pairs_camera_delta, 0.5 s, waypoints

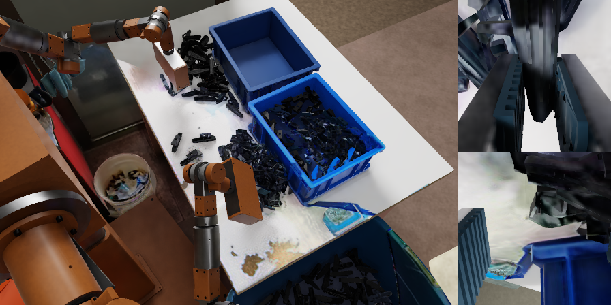R 106 136 1022, 66 31 69, -15 -85 51, 48. L -181 -222 1228, 0 52 86, 51 73 -45, 12. Camera 988, 0 -52 -86

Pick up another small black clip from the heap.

R: position x=+20 y=-2 z=+10 rotation rx=+0.3 ry=+1.7 rz=+1.6 grip=-23 | L: position x=+0 y=+0 z=+0 grip=-12
